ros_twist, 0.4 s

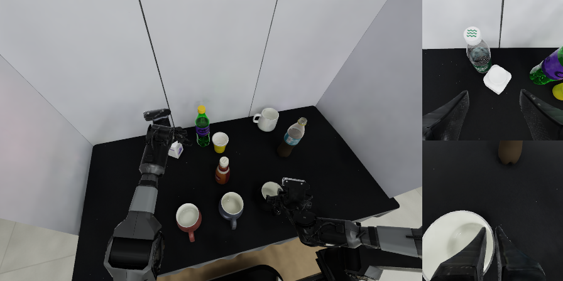R 245 -184 84, 65 -22 -73, -35 -94 -3, 11. L 510 195 199, 58 2 -82, 3 -100 -1, 67. Camera 85 127 758, 55 -13 -82, -23 -97 0

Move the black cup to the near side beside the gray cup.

right_twist: {linear: {x: 0.001, y: 0.001, z: 0.001}, angular: {x: 0.00, y: 0.00, z: 0.01}}
right_gripper: {position: 0.000}
left_twist: {linear: {x: -0.001, y: 0.000, z: 0.000}, angular: {x: 0.00, y: 0.00, z: 0.00}}
left_gripper: {position: 0.068}
